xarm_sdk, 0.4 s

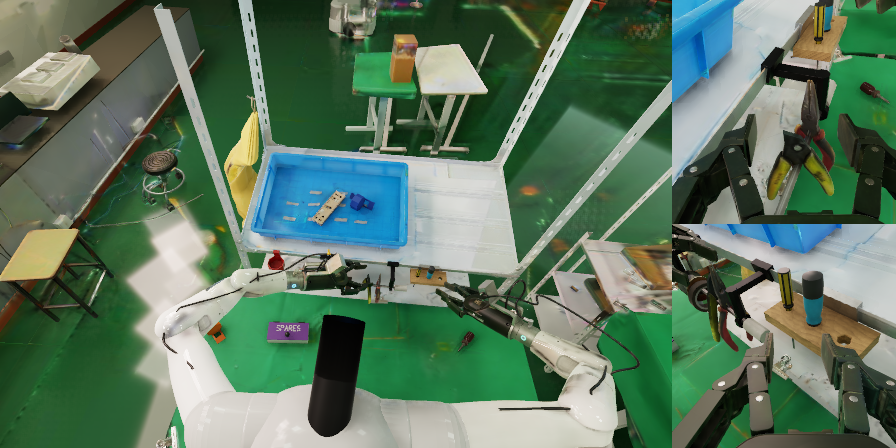R 464 -354 295, 68 65 -33, 67 -74 -8, 39. L 511 -108 276, 31 -90 -31, -95 -30 -5, 65. Camera -117 1 1281, 65 1 -76, 4 -100 3
right.set_servo_cartesian([464.3, -353.6, 295.0, -166.4, -70.4, 29.3])
right.set_gripper_position(349)
left.set_servo_cartesian([511.1, -107.7, 276.1, -170.7, -71.4, -81.1])
left.set_gripper_position(579)

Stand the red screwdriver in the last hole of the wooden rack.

right.set_servo_cartesian([427.8, -352.9, 272.0, -151.2, -42.2, 16.3])
right.set_gripper_position(441)
left.set_servo_cartesian([511.0, -107.9, 276.3, -170.7, -71.4, -81.1])
left.set_gripper_position(586)
